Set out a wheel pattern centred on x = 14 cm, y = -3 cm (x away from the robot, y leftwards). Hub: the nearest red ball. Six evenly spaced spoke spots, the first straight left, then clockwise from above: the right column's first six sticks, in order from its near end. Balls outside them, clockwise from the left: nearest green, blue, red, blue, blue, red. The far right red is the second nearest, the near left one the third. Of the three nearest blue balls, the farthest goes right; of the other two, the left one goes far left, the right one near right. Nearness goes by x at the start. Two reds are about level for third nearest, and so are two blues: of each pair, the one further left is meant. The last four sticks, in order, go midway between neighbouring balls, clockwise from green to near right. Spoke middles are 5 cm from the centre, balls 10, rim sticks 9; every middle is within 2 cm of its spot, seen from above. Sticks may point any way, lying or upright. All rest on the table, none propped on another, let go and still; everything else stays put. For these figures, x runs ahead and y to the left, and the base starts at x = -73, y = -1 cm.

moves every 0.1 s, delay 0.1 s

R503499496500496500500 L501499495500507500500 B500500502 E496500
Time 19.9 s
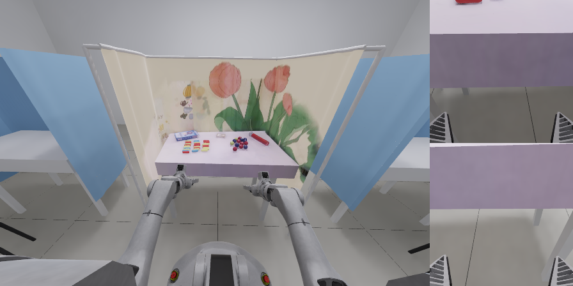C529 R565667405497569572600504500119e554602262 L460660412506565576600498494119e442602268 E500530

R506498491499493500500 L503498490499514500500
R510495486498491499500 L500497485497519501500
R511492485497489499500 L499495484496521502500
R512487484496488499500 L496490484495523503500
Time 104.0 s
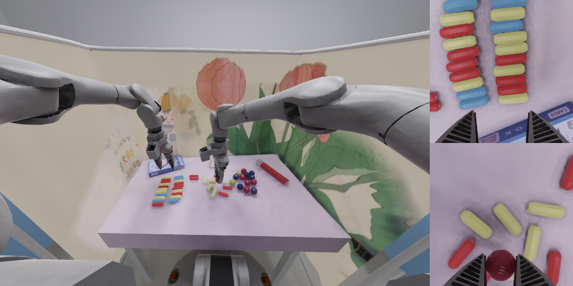C529 R507631384502600500468501595034e562528325 L434621398498599517400498501060e417501317 E500530

R500522498
R500516499
R499511499
R499505499
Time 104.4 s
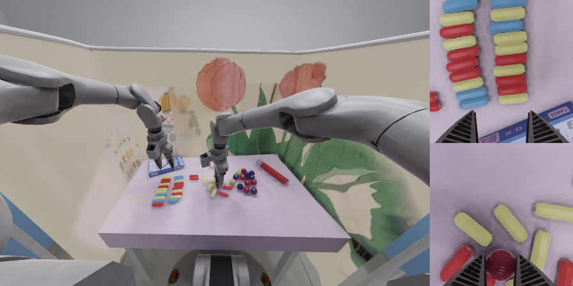C529 R507640383502600499467501595034e561533324 L434621398498599517400498501060e417501317 E500530

hold
hold
hold
R500500500500499500514
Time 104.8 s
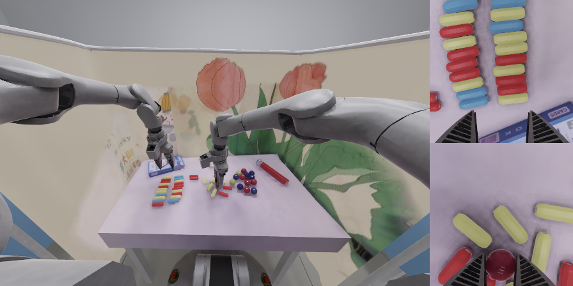C529 R506641383502600500467501595034e561534324 L434621398498599517400498501060e417501317 E500530

R500500500500499500509
hold
hold
hold
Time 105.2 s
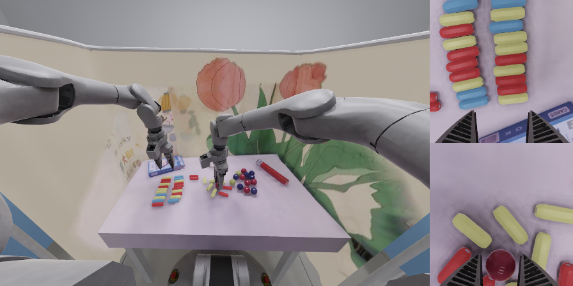C529 R506641383502600500467501594043e561534324 L434621398498599517400498501060e417501317 E500530

hold
R500493500
R500487500
R500477501
R499470500
R509473499500502500500
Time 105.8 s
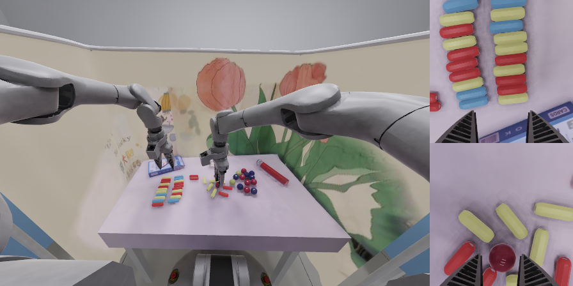C529 R507636383503600499466501594043e563530325 L434621398498599517400498501060e417501317 E500530

R521479497500503499500
R539488494501505498500
R553495493501507497500e538475496
R563497491501508496500e542477493
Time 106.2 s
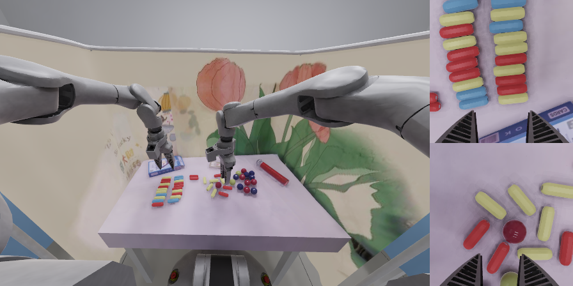C529 R518630380505600499470502595043e572522324 L434621398498599517400498501060e417501317 E500530

R564494493502508496500
R562495492502508496500
R557496493502507496500
R541496495501505497500
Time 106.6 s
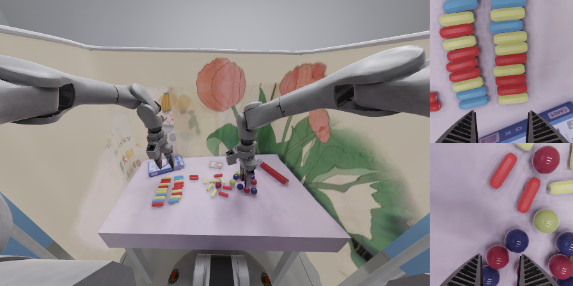C529 R543630375511599500479502598043e587515320 L434621398498599517400498501060e417501317 E500530

R529496498501504498500
R514497500
R505498502
R501498502
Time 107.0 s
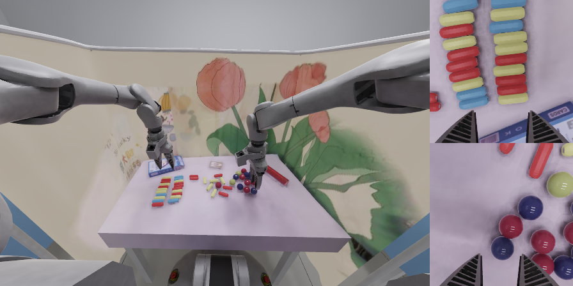C529 R553629373513599500483502599043e594513317 L434621398498599517400498501060e417501317 E500530

R501498502
R501499502
R501499502
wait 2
R500502501501505500500
R501504501501511500500
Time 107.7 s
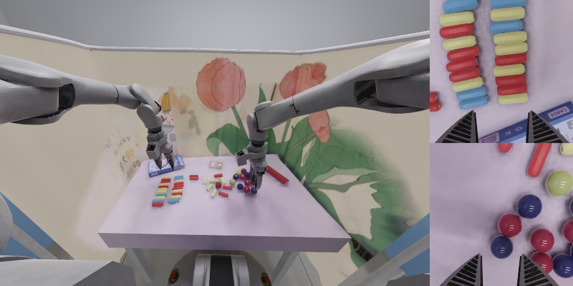C529 R553629374514599501485502599043e593513317 L434621398498599517400498501060e417501317 E500530

R499514498499510501500
R499522498499507500500
R498525497499504500500
R498525497
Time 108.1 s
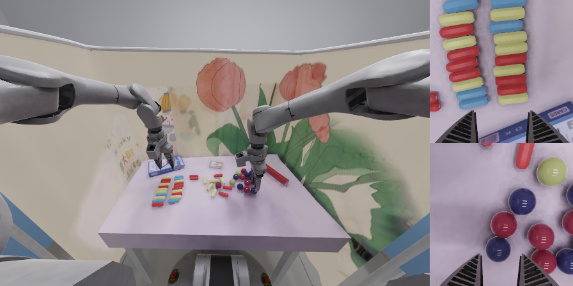C529 R554634374514599500496501600043e592517318 L434621398498599517400498501060e417501317 E500530

R498519497
R497513497
R496506498
R496503498
